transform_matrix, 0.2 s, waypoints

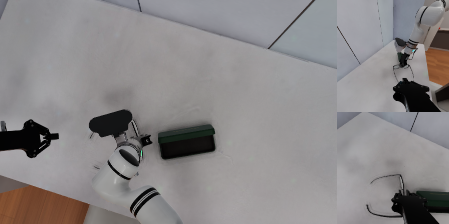R 361 75 48, 21 6 -98, 51 -86 6, 23. L 306 260 175, 33 -69 -64, -90 -43 0, 0. Camera 364 -33 1004, 10 5 -99, 29 -96 -2
right matrix: 0.835 0.507 0.213 0.361 0.507 -0.860 0.058 0.075 0.212 0.060 -0.975 0.048; gripper: 0.023
left matrix: 0.278 -0.903 0.329 0.306 -0.579 -0.430 -0.692 0.260 0.766 0.002 -0.642 0.175; gripper: 0.000

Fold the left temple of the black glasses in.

right matrix: 0.836 0.506 0.212 0.361 0.505 -0.861 0.059 0.075 0.213 0.058 -0.975 0.048; gripper: 0.000
left matrix: 0.275 -0.906 0.322 0.306 -0.579 -0.423 -0.697 0.260 0.768 0.005 -0.641 0.175
